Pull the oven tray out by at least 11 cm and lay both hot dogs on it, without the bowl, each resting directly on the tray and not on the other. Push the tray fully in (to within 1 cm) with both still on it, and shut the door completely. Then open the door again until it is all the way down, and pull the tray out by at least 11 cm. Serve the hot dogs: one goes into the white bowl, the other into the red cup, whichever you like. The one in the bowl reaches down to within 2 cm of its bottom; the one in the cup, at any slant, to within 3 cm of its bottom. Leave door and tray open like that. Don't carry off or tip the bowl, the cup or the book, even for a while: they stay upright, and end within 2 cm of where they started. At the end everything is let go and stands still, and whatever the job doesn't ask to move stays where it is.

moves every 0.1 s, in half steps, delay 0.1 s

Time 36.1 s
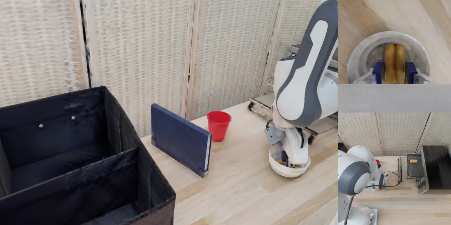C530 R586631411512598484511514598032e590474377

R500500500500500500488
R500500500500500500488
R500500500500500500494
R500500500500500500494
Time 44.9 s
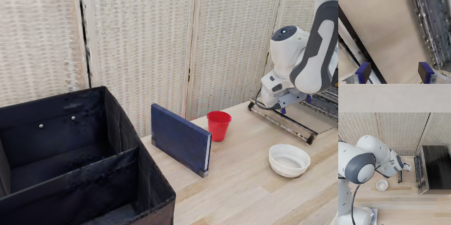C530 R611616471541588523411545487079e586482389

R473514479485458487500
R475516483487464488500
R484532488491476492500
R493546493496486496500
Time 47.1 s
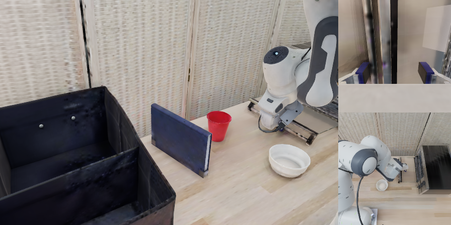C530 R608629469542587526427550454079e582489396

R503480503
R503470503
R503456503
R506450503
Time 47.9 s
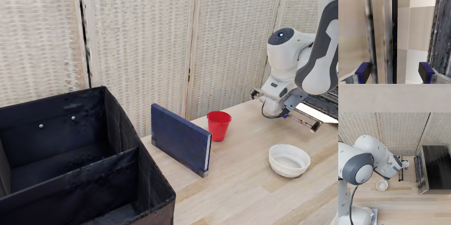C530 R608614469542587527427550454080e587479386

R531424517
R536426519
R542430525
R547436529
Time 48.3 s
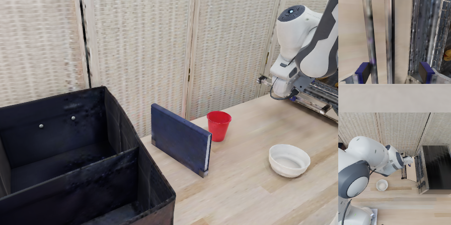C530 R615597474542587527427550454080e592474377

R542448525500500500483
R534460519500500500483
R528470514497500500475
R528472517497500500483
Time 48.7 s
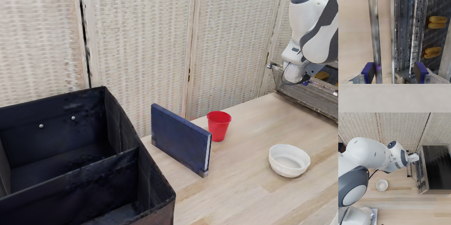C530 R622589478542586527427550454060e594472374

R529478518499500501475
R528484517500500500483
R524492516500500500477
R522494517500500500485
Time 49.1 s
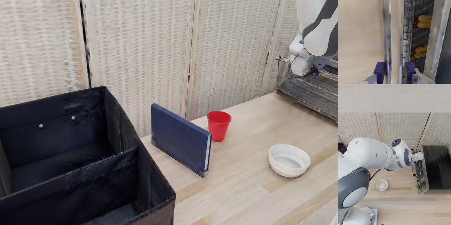C530 R628586481542587527427550454029e595472374

R528496520499500501488
R534494522499500501495
R534496522
R528498520
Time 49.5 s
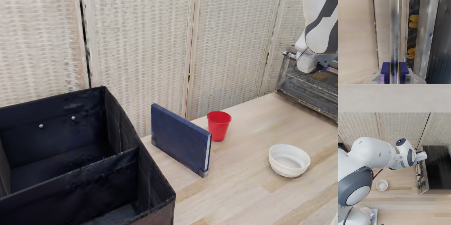C530 R634585485542587527427550454014e596474377

R522500517
R518500513
R512500511
R507500507
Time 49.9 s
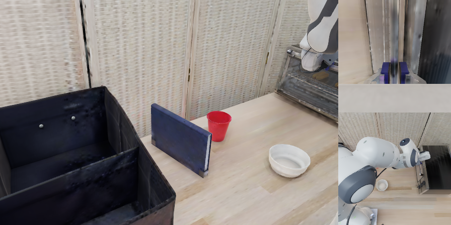C530 R638585488542587526427550454014e597475379

R506498505
R504496504
R504496504
R504496504
R506496503
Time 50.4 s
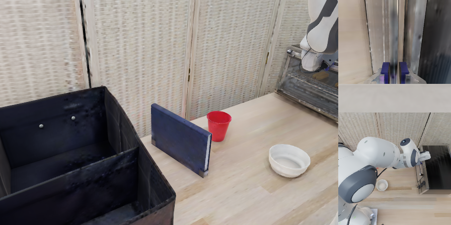C530 R638585488542587526426550454014e597475380

R506496503
R506496503
R506496503
R496496496
R485498490
R469500481
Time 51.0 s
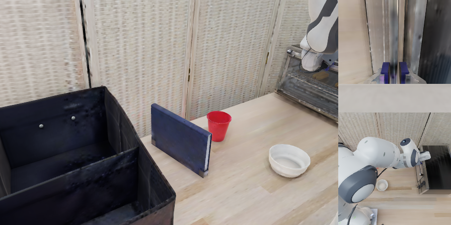C530 R638585488542587526426549454014e597475379

R459504471
R453508466
R453510466
R460510470
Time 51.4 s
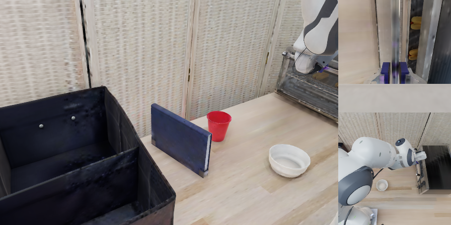C530 R629586483542587527427550454014e596473376

R467508474
R482502484
R489498488
R497498492500500500540
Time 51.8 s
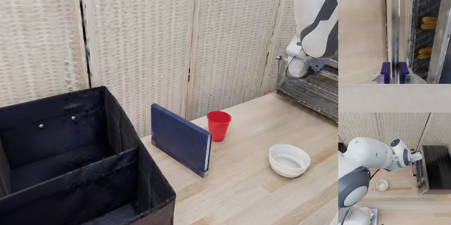C530 R625587480542587527426550454014e595472374

R497500492500500500540
R497500495499500499540
R498500496500500500532
R498500496500500500520
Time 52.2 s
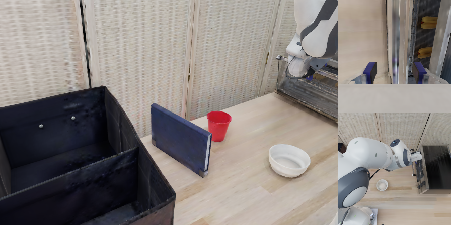C530 R625587480542587527427550454066e595472373

R497500495500500500507
R497500497
hold
hold
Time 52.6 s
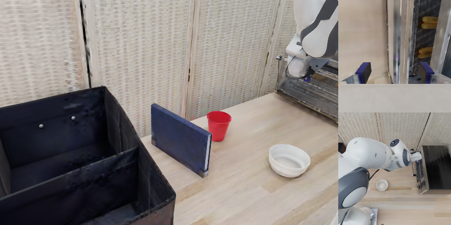C530 R624587480542587527427550454079e595472373

R503514500
R506530503
R496540499
R486538495
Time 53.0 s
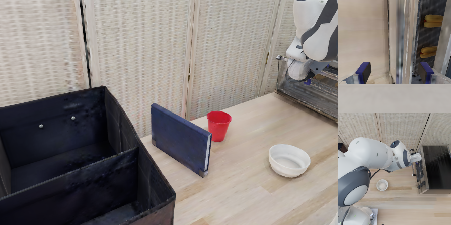C530 R625590479542587526427549454079e594473375

R468530485
R459528477
R457536473
R459538474
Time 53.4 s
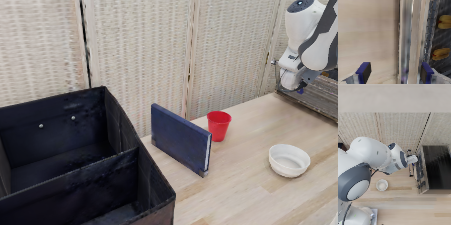C530 R618597476542587526427550454079e593474377

R466548478
R468554482
R475560486
R480560490
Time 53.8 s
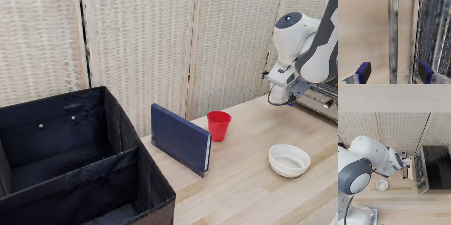C530 R611608470542587526427549454079e589477382

R486558495
R489558498
R493554502
R496550502
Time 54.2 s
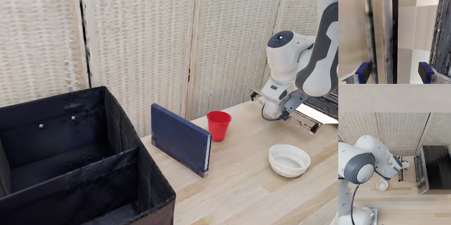C530 R608619468542587526427549454079e586482389

R499540504
R499532504
R499520504
R497512503
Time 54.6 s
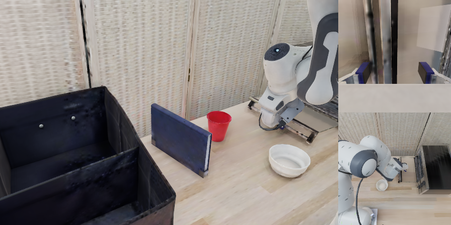C530 R608627468542587526427550454079e583487394

R491504498
R485502492
R488502492
R497500497
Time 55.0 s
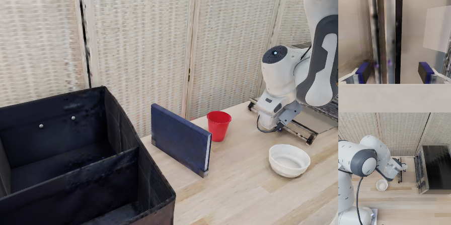C530 R606628467542587527427550454079e582488395

hold
hold
hold
hold
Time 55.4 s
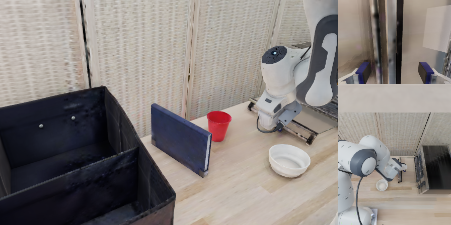C530 R606628467542587527427550454079e582487394

R497476500
R497452500
R506432503507510501500
R513434506513518504500
R525452520523530507460
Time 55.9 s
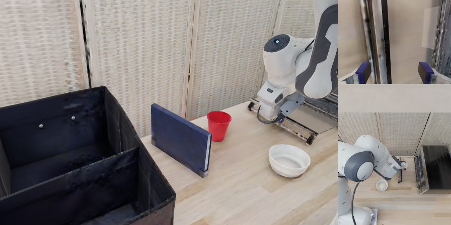C530 R606618468542586528424551459079e584482389

R533462529530540511460
R537470533536544511460
R533470535539544511460
R534472533539544511466
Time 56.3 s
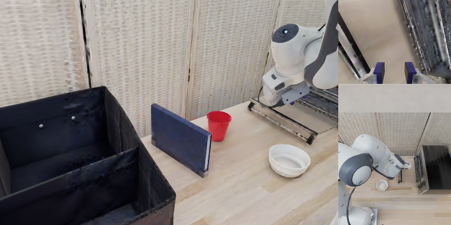C530 R614608475546581536413549501016e586479386

R536474535539544511484
R537474533537546509500
R534474533537546509500
R533472535539546511500
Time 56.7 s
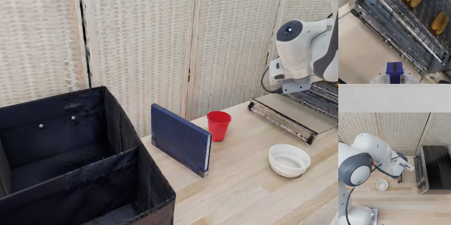C530 R622602482553574541417535543000e586480386

R536472535539544511500
R539474535536542511500
R537476533535542509500
R539486535529536507500
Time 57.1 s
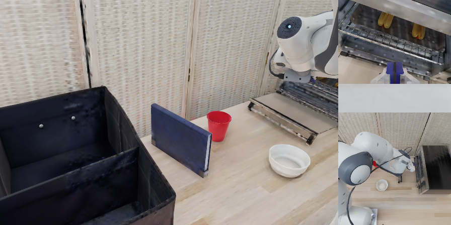C530 R630596489560567543434512574000e585481388

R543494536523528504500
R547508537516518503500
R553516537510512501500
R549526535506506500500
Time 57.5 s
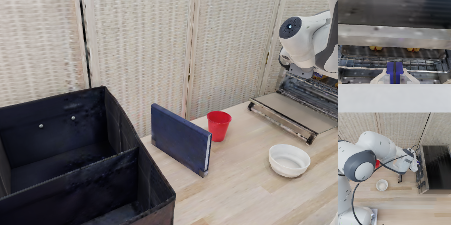C530 R638596495565563542445501584000e585485393

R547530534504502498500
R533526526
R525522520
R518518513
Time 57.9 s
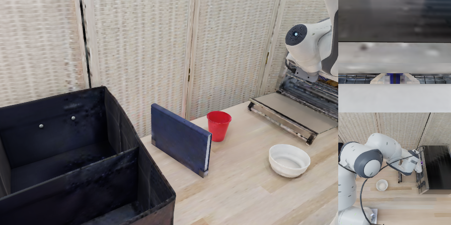C530 R646601501566562542447500585000e587492400

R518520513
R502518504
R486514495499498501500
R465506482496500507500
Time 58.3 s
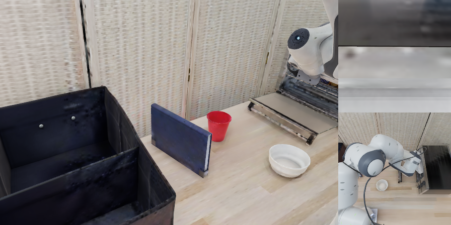C530 R649604502566562542446500584000e587495402

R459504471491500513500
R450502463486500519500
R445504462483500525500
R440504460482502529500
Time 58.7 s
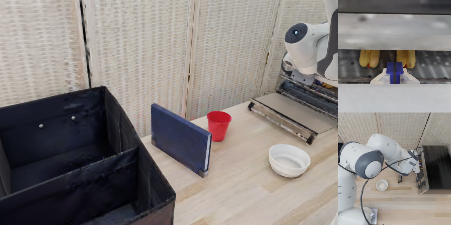C530 R640605497559571538446500584000e588490398

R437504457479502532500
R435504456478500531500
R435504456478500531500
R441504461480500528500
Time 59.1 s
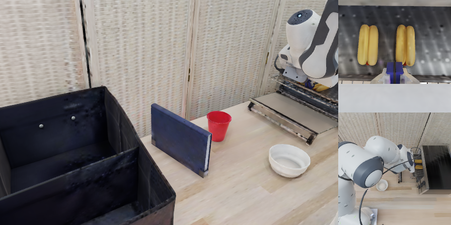C530 R627605489542586528446499584000e594483391

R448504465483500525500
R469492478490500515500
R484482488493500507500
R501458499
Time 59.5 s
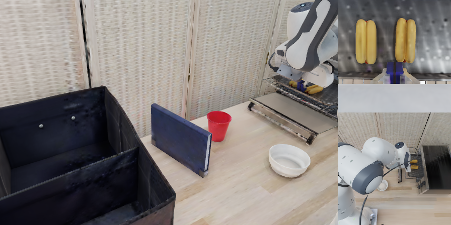C530 R618604483530593519446500584000e597479386

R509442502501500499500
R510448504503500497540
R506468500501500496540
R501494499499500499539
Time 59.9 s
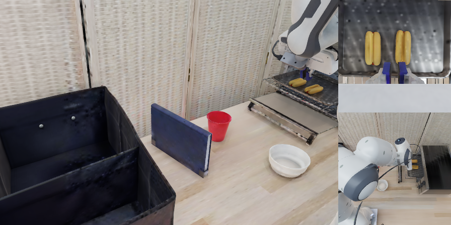C530 R620594484531593520446499584020e597476380

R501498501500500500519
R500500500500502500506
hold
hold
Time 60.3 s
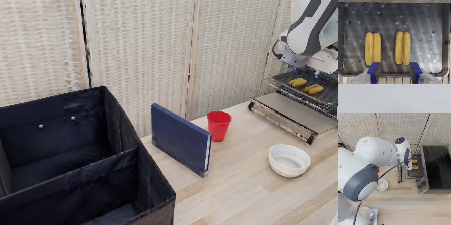C530 R620593484531593520447499585049e597476380

hold
R503506521495500506500
R502514542492500512500
R505524572488498519500
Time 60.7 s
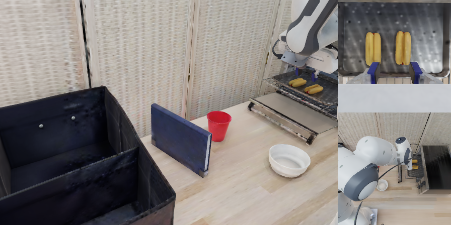C530 R620594486529594519447500585049e598477382

R506532580486498522500
R505540558488500516500
R500546533495500509500
R493542507
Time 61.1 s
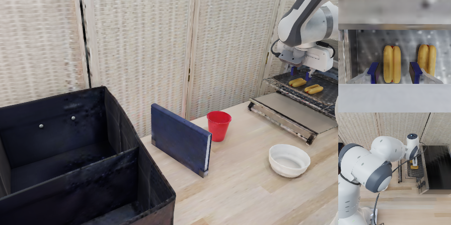C530 R622601499518598511446501584049e602485393

R497532503
R503512503
R500504503
R500500503500500500494
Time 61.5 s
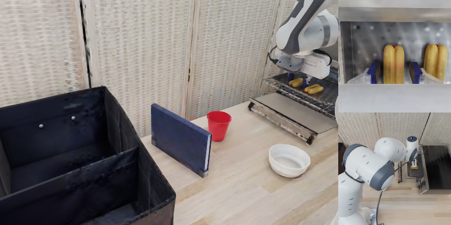C530 R621606499517598511446500584049e602488396

R499500501500500500494
R500500500500500500488
R500500500500500500488
R500500500500500500488
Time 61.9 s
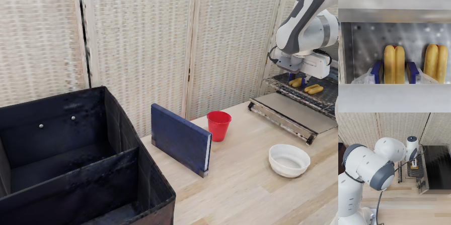C530 R621606499517598511446500584037e602488396

R500500500500500500488
R500500500500500500488
R500500500500500500488
R500500500500500500494
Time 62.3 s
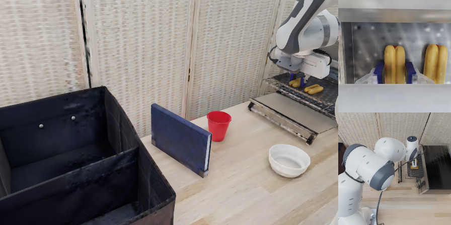C530 R621606499517598511446500584032e602488396

R500500500500500500494
R500500500500500500494
R500500500500500500504
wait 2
R500478500
R500454500
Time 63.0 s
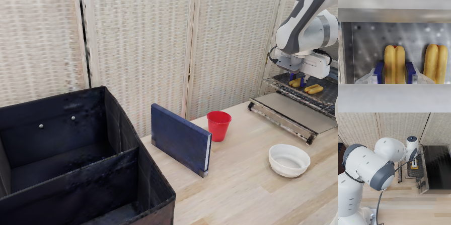C530 R621606499517598511446500584032e602488396

R493442483500504500500
R485448465499508501500
R469482424497516500500
R459500399497522500500
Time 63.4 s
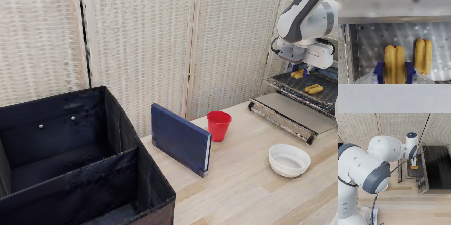C530 R620596495518598510450500587032e601482389

R451512378499524499500
R452512377500526500500
R453516375499528499500
R452518377499526499500
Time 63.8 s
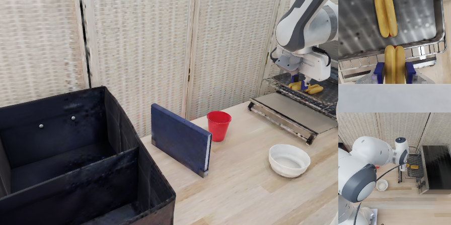C530 R610598471519598504467503594032e596474377

R452522379499526499500
R453526378499526499500
R454530381499526499500
R451532381500526500500
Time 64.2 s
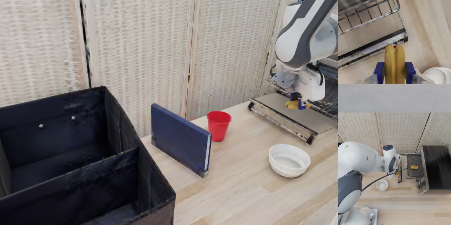C530 R599604443521598497489505599032e594468364

R452534382499526501500
R452536382499526501500
R457546398500522500500
R461552412500520500500
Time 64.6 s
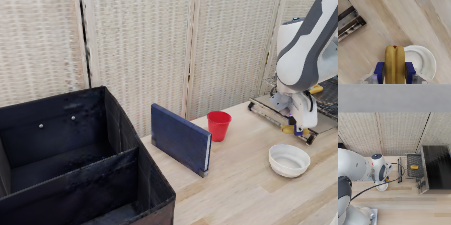C530 R589612419520598492507507599032e592467359

R480566450500512500500
R490574481
R500566503
R502552504
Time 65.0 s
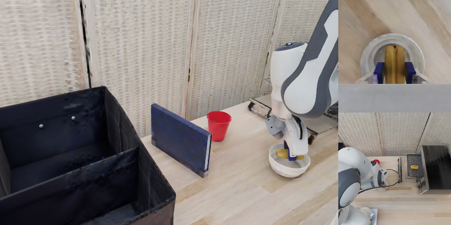C530 R586624412520598490512507599032e591470368

R500530503
R497526500
R500516500
R500506503
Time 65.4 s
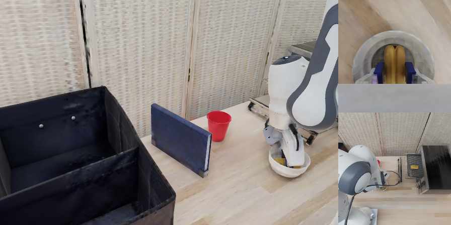C530 R586631412520598491512507599032e591474378

hold
hold
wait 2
R501498499500502500514
R501498499500502500509
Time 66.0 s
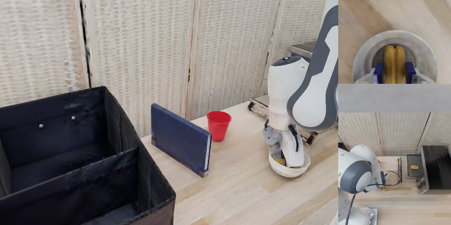C530 R586632413520598491513507599034e590475379

R500500500500500500505
hold
hold
hold
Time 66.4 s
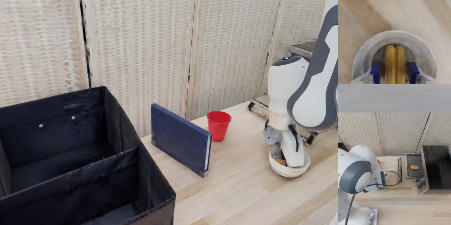C530 R586631413520598491513507599041e590474378

R500478500
R500456500
R506424508500498497500
R511412515501494496500
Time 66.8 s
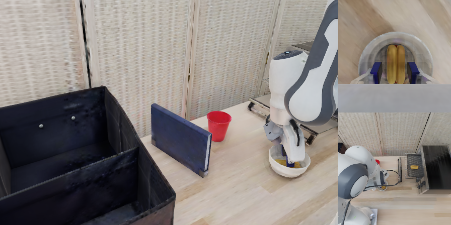C530 R586626414520598491513506599041e591472372

R530426554504484487508
R544446582506476478508
R559464609507472471505
R559466614508470473500
